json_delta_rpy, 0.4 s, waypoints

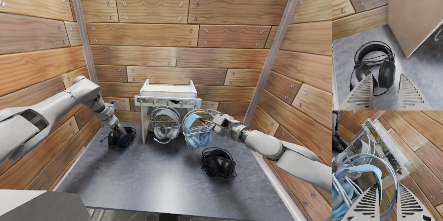R 389 -181 316, 89 42 -17, 38 -49 78, 47. L 444 318 150, 40 -15 -90, -41 -91 -3, 72. Base. Camera -240 27 685, 88 0 -48, 1 -100 2

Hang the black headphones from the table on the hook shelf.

{"right": {"position": {"x": 9.1, "y": -2.8, "z": -2.9}, "rotation": {"roll": -0.2, "pitch": 0.3, "yaw": -0.2}, "grip": 0.03}, "left": {"position": {"x": 0.0, "y": 0.5, "z": -0.2}, "rotation": {"roll": 0.1, "pitch": 0.0, "yaw": 0.0}, "grip": 0.62}}
